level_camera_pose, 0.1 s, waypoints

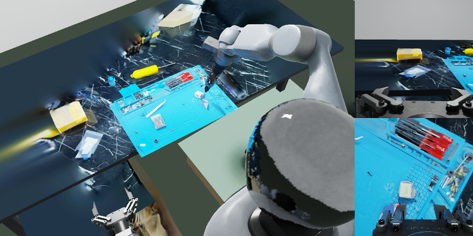R 137 1080 946, -21 97 10, 48 1 88, 46. L -216 1015 428, -42 28 86, 90 -2 44, 103. Camera 1128, 0 81 59, 100 0 0
R534770487479597510548501588046 L446754357458528586590498544103

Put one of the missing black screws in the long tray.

R519770479482598504522500598026
